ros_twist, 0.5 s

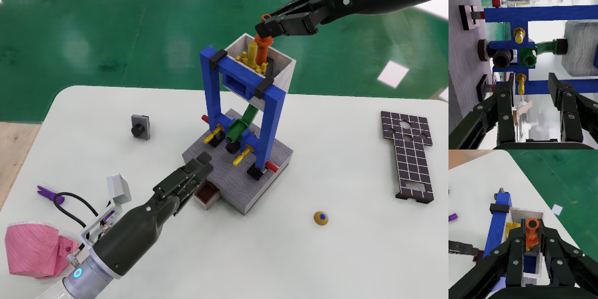R 590 -51 387, 41 65 -65, 84 -54 -2, 14. L 472 52 172, 76 -65 0, -1 -1 100, 40. Camera 238 -3 651, 49 4 -87, 2 -100 -3

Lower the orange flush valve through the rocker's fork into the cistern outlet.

right_twist: {linear: {x: 0.000, y: 0.002, z: -0.025}, angular: {x: 0.00, y: 0.00, z: 0.00}}
right_gripper: {position: 0.000}
left_twist: {linear: {x: 0.000, y: 0.000, z: 0.000}, angular: {x: 0.00, y: 0.00, z: 0.00}}
left_gripper: {position: 0.040}
